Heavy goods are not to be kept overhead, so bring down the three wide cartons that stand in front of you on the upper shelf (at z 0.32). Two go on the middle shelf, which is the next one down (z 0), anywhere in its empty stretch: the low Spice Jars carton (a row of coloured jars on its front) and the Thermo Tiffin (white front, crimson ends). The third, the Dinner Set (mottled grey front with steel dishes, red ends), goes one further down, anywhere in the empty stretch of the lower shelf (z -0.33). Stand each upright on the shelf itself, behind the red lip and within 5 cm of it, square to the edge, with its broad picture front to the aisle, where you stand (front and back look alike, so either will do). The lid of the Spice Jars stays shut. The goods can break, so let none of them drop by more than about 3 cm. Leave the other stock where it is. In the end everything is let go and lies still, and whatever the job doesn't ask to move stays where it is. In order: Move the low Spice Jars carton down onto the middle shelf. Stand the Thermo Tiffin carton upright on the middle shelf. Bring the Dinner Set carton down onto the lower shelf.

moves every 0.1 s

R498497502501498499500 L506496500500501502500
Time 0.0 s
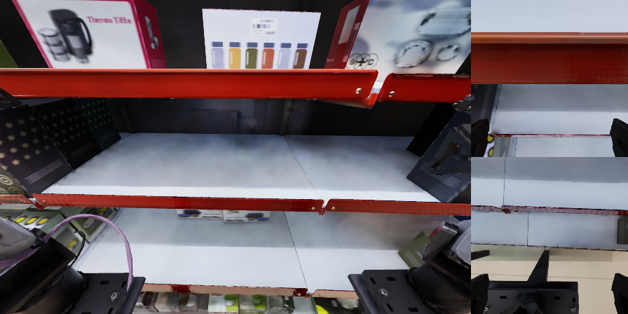C532 R597540298499589546600501500090 L390519323503554584600500496090

R497495503502496498500 L512493499500501504500
R494489506505491495495 L524485498501502508495
R492482509508487492495 L535479497502503511495
R493481509508488492500 L531483497501503509500
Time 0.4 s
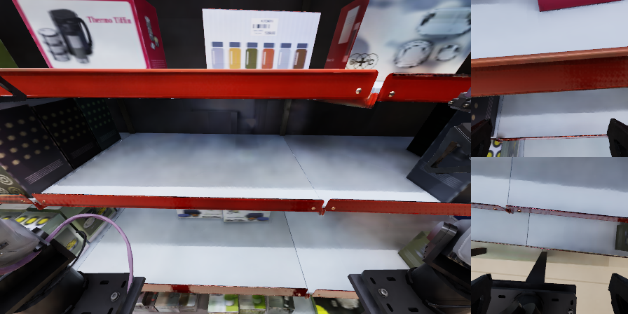C532 R595538299498588547600498508085 L397514323500553585599512493085

R491477511510486491495 L532486497501504508495
R490475513512485491495 L533489497500505508495
R491477512511486492500 L528491497499504506500
R490473513513485492500 L531491497500505508500
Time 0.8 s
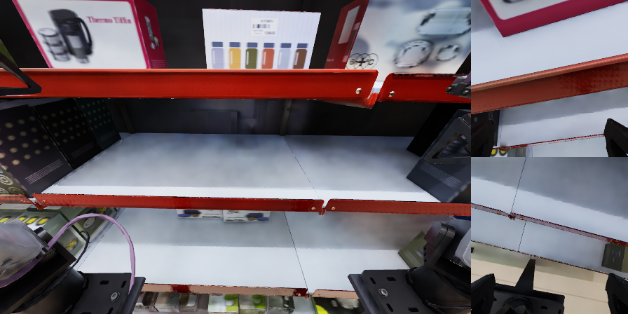C532 R593533302498585553597489521081 L408510323501551586596523486080

R488470514514483491500 L534489496501506510500
R485465515516480489492 L537488496501509512492
R483463516517478489492 L535488496502510513492
R483462515517479489491 L530488496503510514492
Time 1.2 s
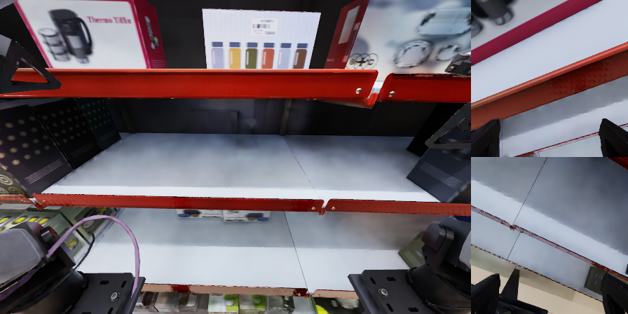C532 R588525305494579561590477538072 L421507321506550586590534473072

R484461515517479489495 L527486497504510515500
R484460515518479489494 L524485498505511515494
R486460515518481489500 L522484500506511515500
R485460516518480490493 L519483501508511515493
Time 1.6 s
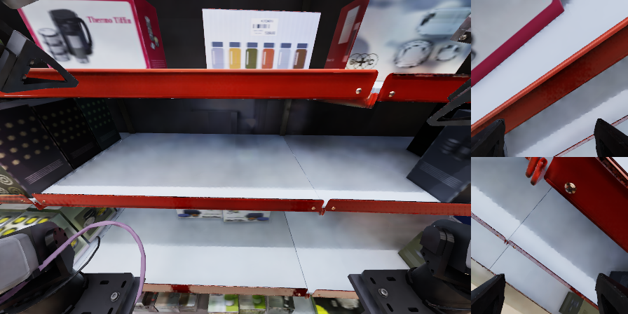C532 R583516307488570570577462551065 L432505320517549586578547458064

R484460517518480490495 L518480503510511515495
R485460519518480490493 L517478505511511514493
R483460519518479490500 L517478507511511513500
R484461520519480489493 L519477510512511512494
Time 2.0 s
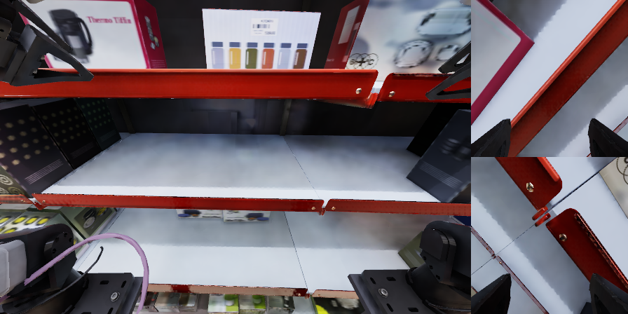C532 R578506311479562576561448560056 L442502320528546584561559447056

R482461521520480489500 L519476512514511512500
R481462522520480489494 L521475514515510511494
R482462523520481489500 L522475517514510510500
R482464526520482489500 L526477519514510510500
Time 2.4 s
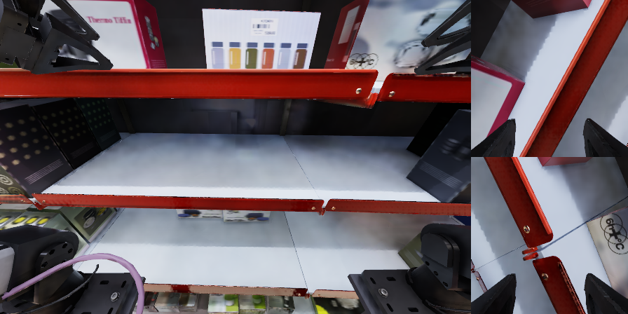C532 R572498316467553578542435563050 L452498321541542581543569442050

R480466527521482489500 L529478520514509510500
R478469528521482489500 L532477519516509510500
R477471528521482489500 L534477517517509509500
R484476522517488492500 L520479515515503506500
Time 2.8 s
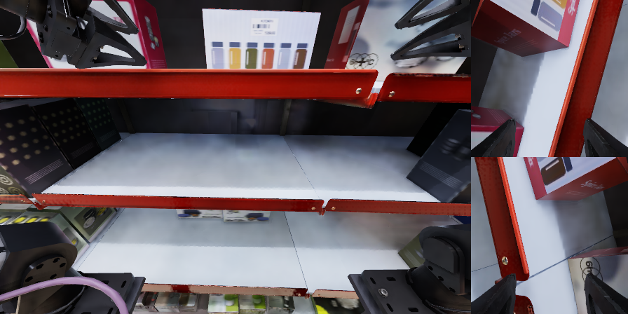C532 R565494323456547577523423560050 L466496324552539576525578443050

R482480523517488492500 L522480513514503506500
R481483522517488492500 L524482511514503506500
R481486521516488493500 L526484508513504506500
R483492521513490493500 L522485509512502505500
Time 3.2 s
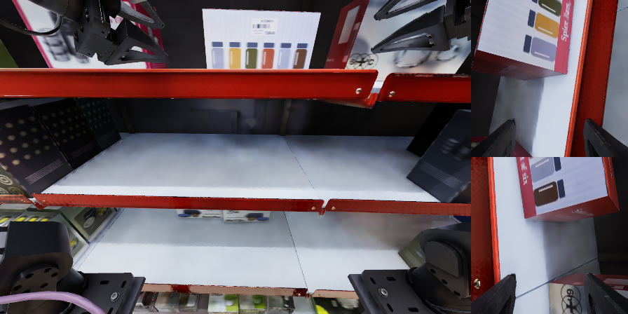C532 R560491328450542576510416553050 L475495325556537574513584448050

R485494519512491494500 L517486508511500503500
R485494516511492494500 L514486507510500502500
R487494514510493495500 L513486506509500502500
R489493512510494496500 L510488506508500501500
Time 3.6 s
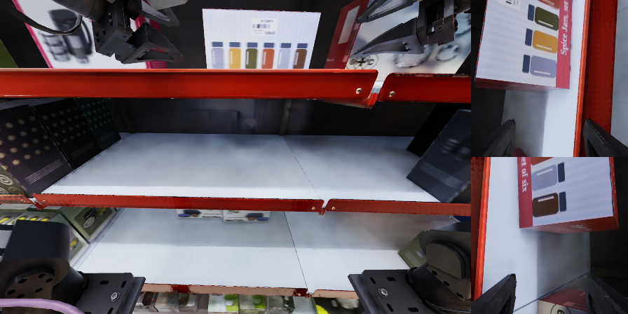C532 R556492331446541574500413549050 L480495325556536575507588452050

R492494511508496497500 L508488506507499500500
R492495510508496498500 L507487505507499499500
R491495509507496498500 L507487504507499499500
R491496509507496498500 L508488503507500500500
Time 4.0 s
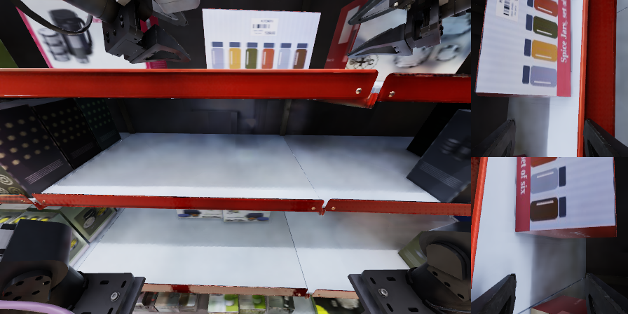C532 R554493333445540573496411546050 L483494325556535575504589455050

R491496509507496498500 L507489504506499500500
R494495508506497499500 L504489504506499499500
R496495506505498499500 L502489504505498498500
R497493504505498500500 L500488504504498497500
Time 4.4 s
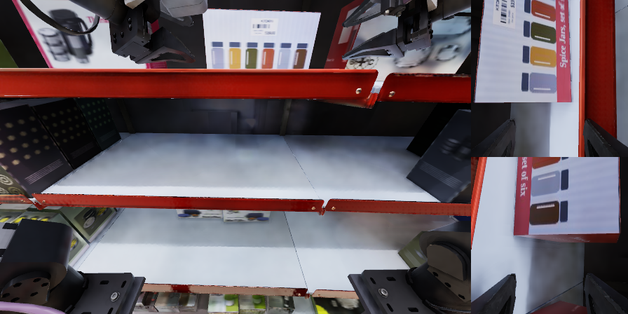C532 R553493335444540572493411544050 L485494326556535575502590457050

R497493503504499500500 L500489504504498497500
R497493503504499501500 L499489504504498497500
R497493503504499501500 L499489503504498497500
R498494503503499501500 L499490503503499497500
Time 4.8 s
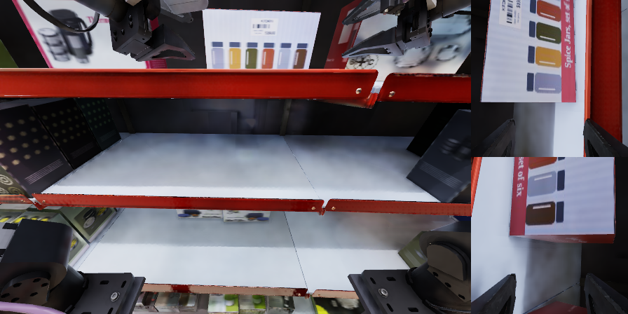C532 R553492335444538573493410542050 L485493326556533576503591458050

R498496502 L500493502
R498499501 L500496501
L501498500
hold
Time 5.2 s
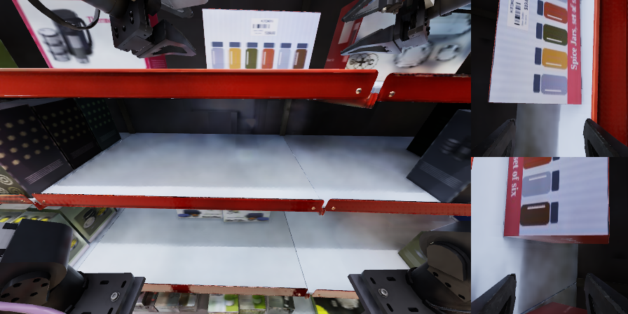C532 R553491336443537574494409541050 L485492326556531577504591460050

hold
hold
hold
R498502504 L499501506499502500500
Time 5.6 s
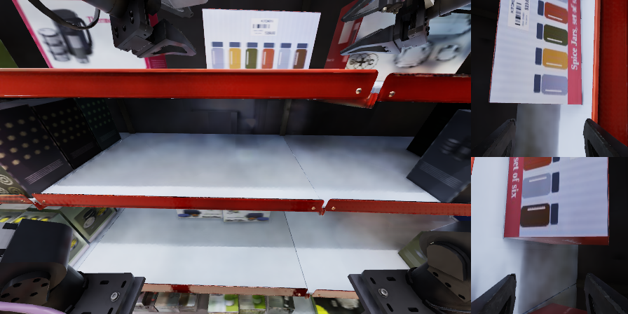C532 R553491336443537573494409541050 L485492327556531577504591460050

R497503509498500501500 L498502514498503499500
R494504519497499502500 L497503527497506498500
R493505527495499503500 L500504534496511498500
R494502524496500503500 L505503526497513498500
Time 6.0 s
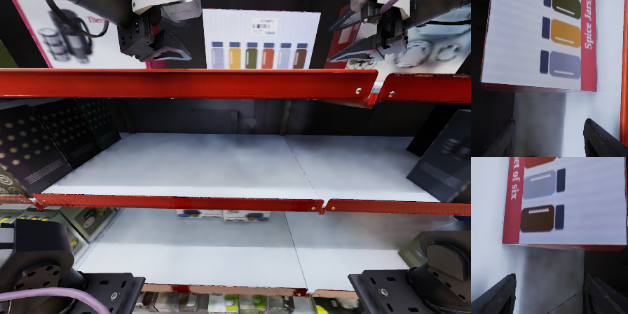C532 R550496341441541570492411546050 L480494338555534577505590456050

R494497524497500504500 L510501524497516496500
R495492525498500505500 L511499525497518495500
R496485520500500505500 L507493521499516494500
R495488523500500505500 L509496523499514495500
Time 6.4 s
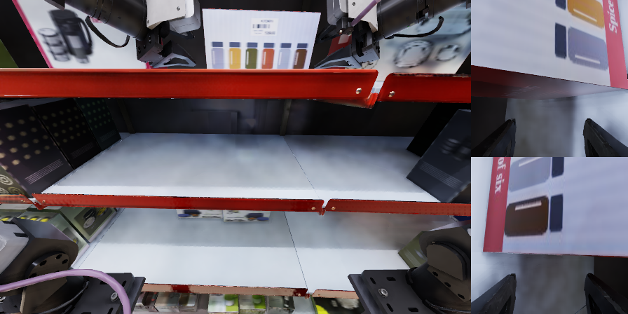C532 R548498349439544566493414550050 L481497349563536569503587451049

R495491522499499505500 L512498518499514496500
R495491521499499505500 L511495516499512496500
R496491520499499505500 L508495515500509497500
R496490517500499504500 L508495511500507497500
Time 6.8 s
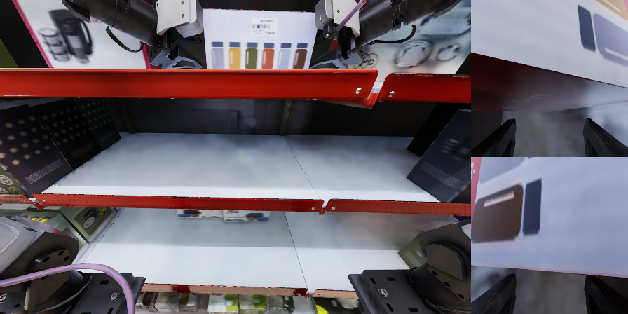C532 R545499356437544564494415553050 L483498355569536563501586449049

R497489515500499504500 L508496510500506497500
R498488513501500504500 L506496509500505498500
R499489511501500504500 L505497509499504498500
R500490507501500503500 L503497505499503498500
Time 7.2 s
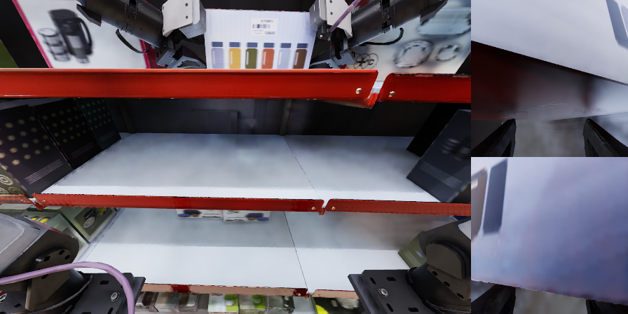C532 R544499359435543563494415553050 L485497359572535560501586449049

R499490508500500503500 L503498505499503498500
R498490509500500503500 L502498505
R498491511500500503500 L502499508
R500493509 L502499506
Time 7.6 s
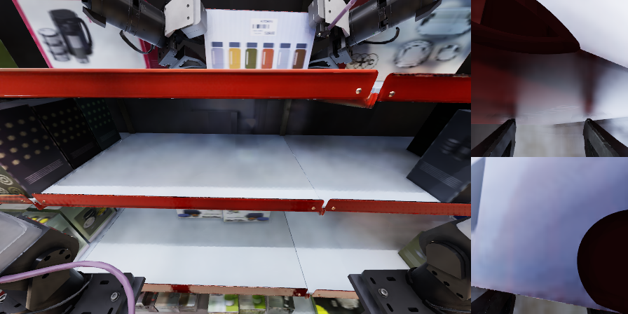C532 R544498361434542562495415553050 L485497361572535560501586448049

R501494507 L502499503
R501495505 L502498501
R501495505 L502498500
R501495504 L503498500
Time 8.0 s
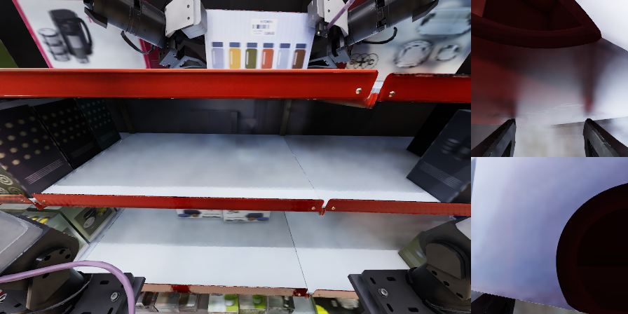C532 R544498362434542562496415553050 L485497361572535560501586448049

R501496503 L502499499
R502497501 L502499499
R501498500 L502500498
L502500498
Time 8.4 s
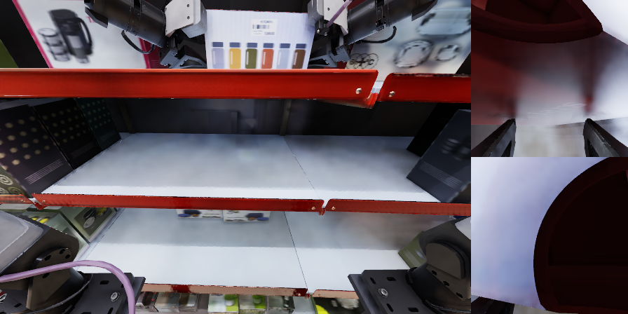C532 R544497363434542562497415553050 L485497362573535559501585448049

L502500498
L502500498
L501500498
hold
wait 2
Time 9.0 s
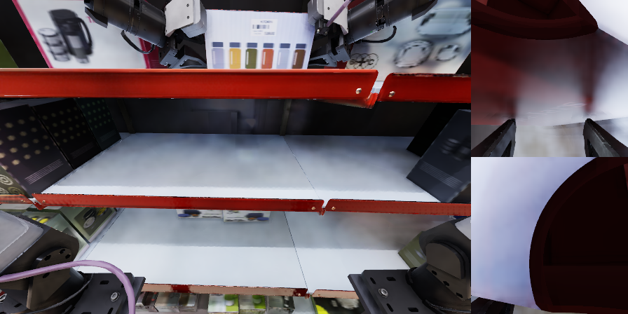C532 R544497363434541563497415553050 L485497362573535559501585448049

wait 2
R496500499500493502500 L505500499500502498500
R492500497500487505500 L510500498500504495500
R482497490500482507500 L517499492500509494500
R472496482500479508500 L524499486500514494500
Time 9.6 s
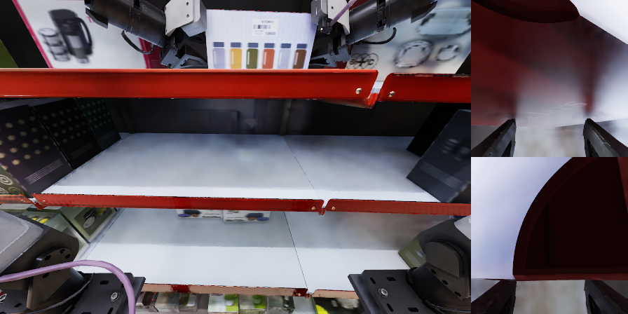C532 R544497364430540560497415553050 L486497361574534558503585447049

R469491476501478509500 L525496481502518494500
R465486470502476511500 L528493476503522493500
R463483464503474513500 L528490472505526492500
R461480458504472516500 L528486469506528492500
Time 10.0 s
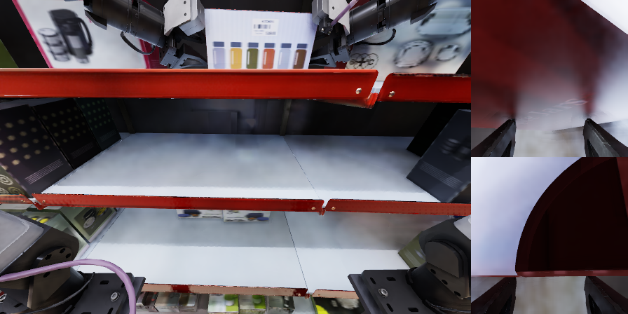C532 R544497363429538559497415552050 L486496361577532555502584447049

R460477453505470517500 L528482466507530491500
R459474448505469517500 L529479464508531491500
R459469446504468516500 L528473463509529492500
R459463444504467516500 L528466463509528492500
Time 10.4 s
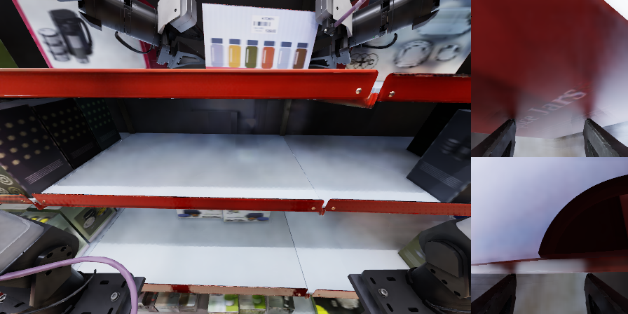C532 R543496361426535558499414550050 L485495359582530549501585447049

R460463447504468515500 L528467465509525492500
R461464449505469514500 L529471467509524493500
R460465449505469513500 L528475470509522493500
R459465449506468513500 L527477472509521493500
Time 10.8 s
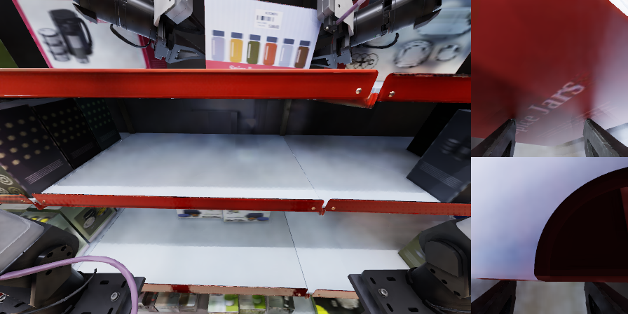C532 R544496361426534557501415552050 L486493357585529545499585447049

R459465450506468513500 L527478473509520493500
R459464450506468513500 L527478474509519494500
R459464450506468513500 L526478475509519494500
R459464450506468513500 L526478475509519494500
R459464450506468513500 L526478475509519494500
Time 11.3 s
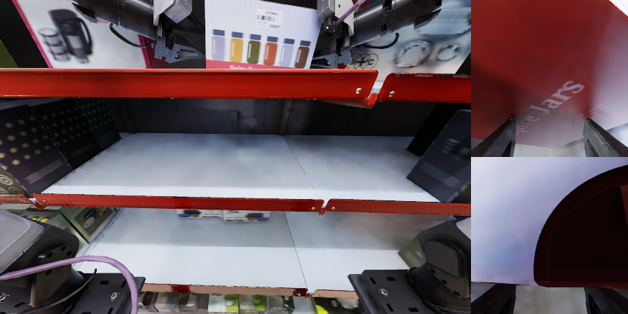C532 R544496361426534557501415552050 L486492356585529544499585447049

R459465450506468513500 L526479475509519494500
R459465450506468513500 L526479475509519494500
R459464450506468513500 L526479475509519494500
R459464450506468513500 L526479476509519494500
R500500500500500500500 L500500500500500500500
hold
R497499498 L502499499
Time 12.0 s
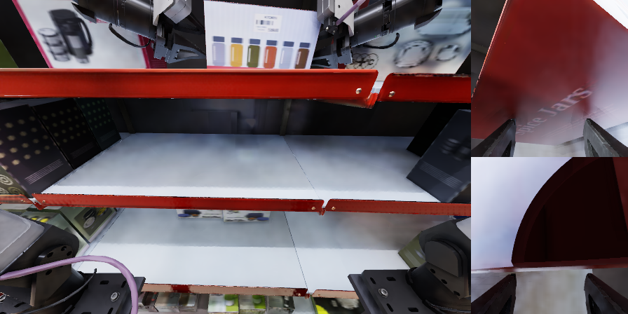C532 R544496361426535558501415552050 L486493356585529544499584446049

R495498496 L503498499
R495498496500497501500 L504497498
R495498496500497501500 L504497498
R493499494502493499500 L504500504502493500500
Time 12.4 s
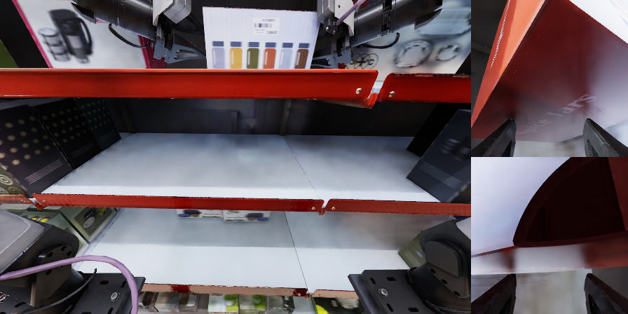C532 R544496361427535558501415552050 L486493356585529544499584446049

R493500492503489498500 L504504511502485500500
R490500491502488498500 L509507506502487500500
R486500490500487500500 L514509498502493500500
R478493483500483504500 L518503489503503498500
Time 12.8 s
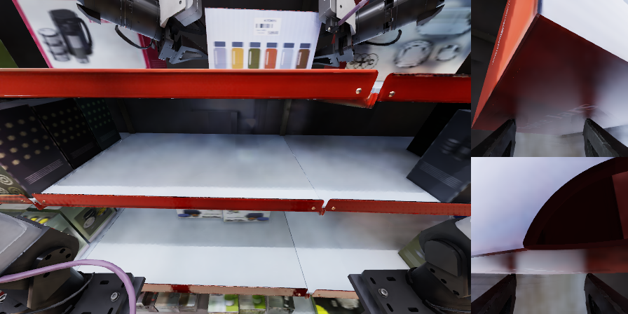C532 R545496362427536558497413549050 L487493357579528554504586449049

R470485475501479508500 L524498482504512496500
R466479468503477511500 L522493478505517495500
R464473462505475514500 L521489473507522495500
R462473457505474515500 L518490471507525495500
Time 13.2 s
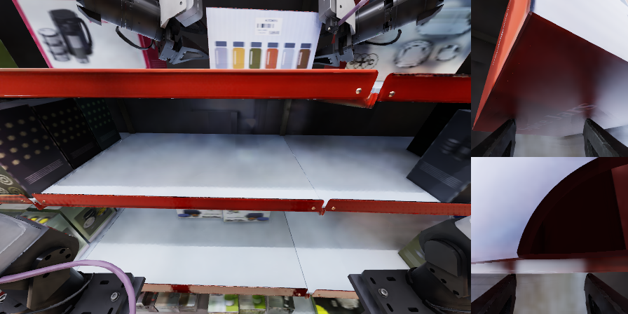C532 R545496362426535558497413550050 L487493357581527553504587450049

R461474452504473517500 L516491470507526495500
R461478450503474516500 L513494473506524496500
R462481450501475515500 L511497476504522497500
R467489457499477512500 L508505485500514499500
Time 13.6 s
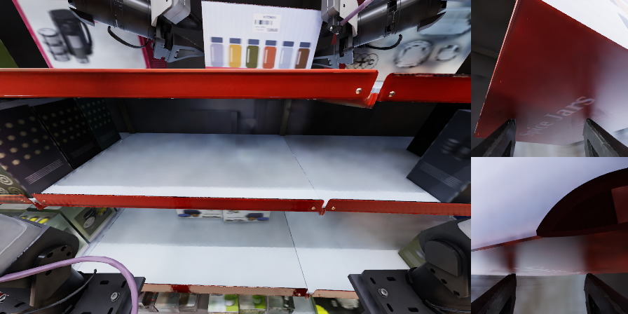C532 R543496358424531556501413549050 L485491355586524545500588453049

R471495464497478509500 L507511493497508500500
R475500470495480507500 L507514497495504501500
R476501471495481507500 L508513497495504500500
R480501475496482506500 L506512496496504500500
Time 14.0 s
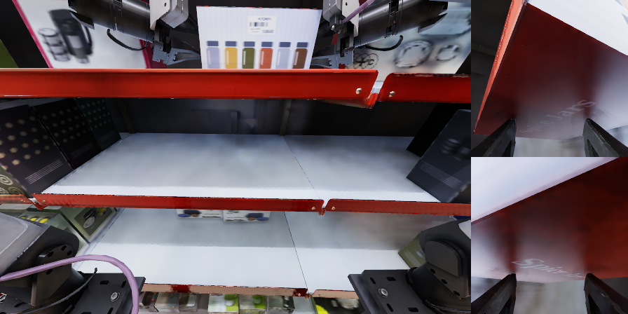C532 R543496357422530555501413549050 L484493356585525545500588452049

R484502478496483506500 L505512496497504501500
R486502480496484506500 L504512496497503501500
R487502482496485505500 L504513496496503501500
R489501486497486505500 L502512497496504500500
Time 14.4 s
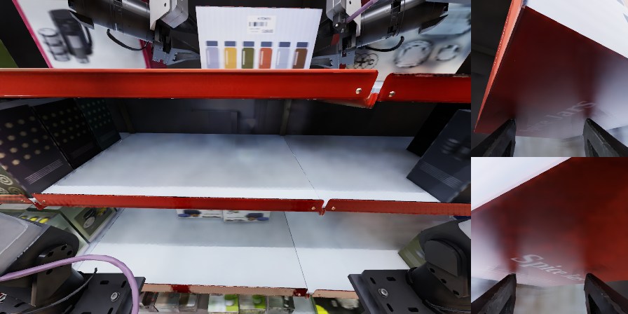C532 R542495356419529552501413550049 L484493356586525545500588452049

R491501489497487505500 L501511498497504499500
R491500489497488504500 L501511498497504499500
R491501491498490504500 L500512500497503500500
R492502492498491503500 L500513502496502500500
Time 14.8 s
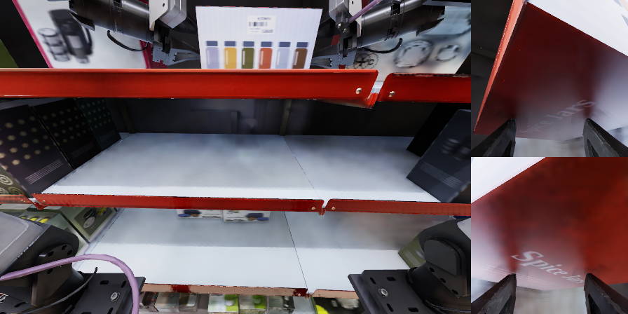C532 R542496356417528548501414551049 L484493356587524543500588452049

R492502492498492503500 L500512502496502500500
R492502492498492503500 L500512502496501501500
R492502492498493502500 L500512502497501501500
R492502492498493502500 L500512502497500501500
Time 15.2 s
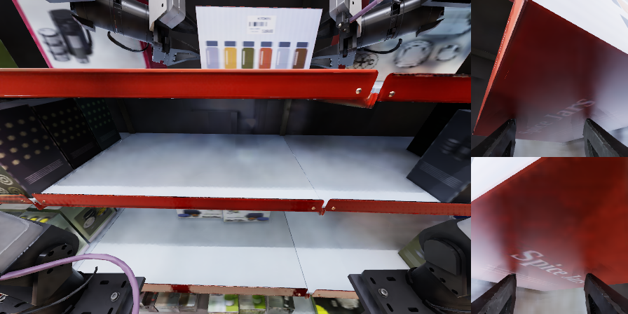C532 R542496356417528548501414551049 L484493356588524542500587452049

R492502492498493502500 L500513502497500501500
R492502492498493502500 L500512502497500501500
R492502492498493502500 L500512502497500501500
R493502492498494502500 L500512501497500501500
R493502493498494502500 L500511501496500501500
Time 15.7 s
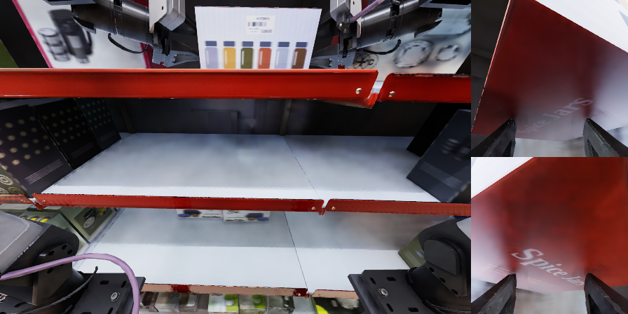C532 R542496356416527546500414551049 L484494356587524542500588452049

R494502493498495501500 L501509500497500501500
R494502494498496501500 L501507499497500501500
R495502494498496501500 L501506499497500501500
R495502494498496501500 L501505499
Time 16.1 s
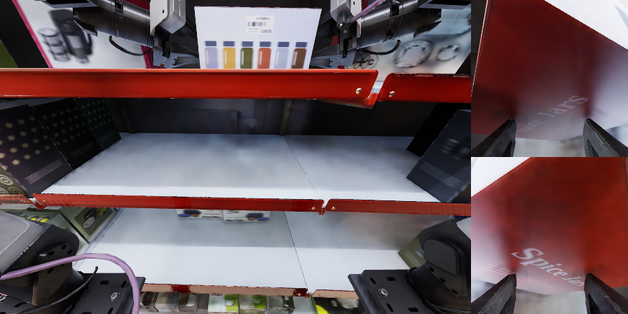C532 R542496356415527546500414551049 L484495356587524542499587451049

R495502494498496501500 L501505499
R495501494498497501500 L501504499
R495502494498497501500 L501503499
R495502494498497501500
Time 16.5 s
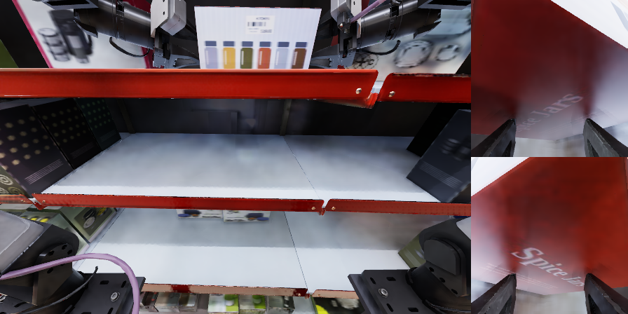C532 R542496356415527545500414551049 L484496356587526542499586449049

R495502494498497501500
R495502494498497501500
R495502494499497501500
R495502494499497501500
R495502495499497501500
R495502495498497501500
R495502494499497501500
R495502494499497501500
R495502494499497501500
R495502495499497501500
R495502495499497501500
R489499491499494502500 L509496496501503499500
R482496487499491503500 L517494493501507498500
R476488480501486505500 L522485485504512496500
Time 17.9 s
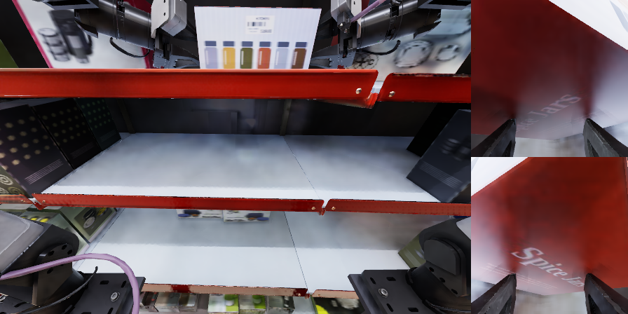C532 R542496356415527545500414551049 L484496356587526542499586449049

R470480473504481507500 L528477477506517494500
R470470468506479508500 L528466473509519493500
R469460464508477509500 L528456469511521491500
R469454463507477509500 L527450467510521491500
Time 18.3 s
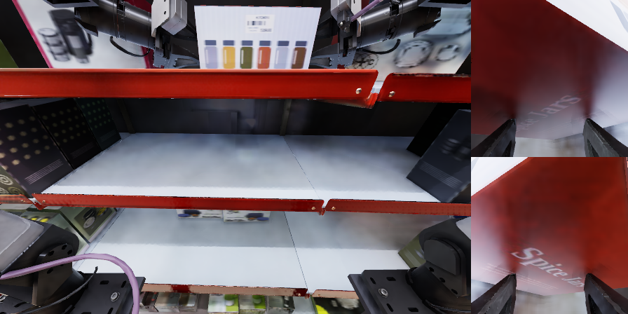C532 R542495356415527545500415553049 L484496357587527542499585448049

R469449461507477509500 L526445465510522491500
R469444458508476510500 L525439462511523491500
R469450459509476510500 L525444462512523491500
R469450458508476510500 L524444460511523490500
